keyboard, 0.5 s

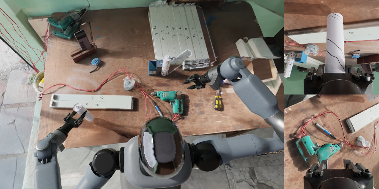R 248 943 432, -51 85 11, -74 -50 46, 39. L -372 1023 308, 35 44 83, -93 8 35, 48. Camera 1201, -1 93 37, 100 1 0

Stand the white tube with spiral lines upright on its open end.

L> f6 s8 i3 e6 j4 x42
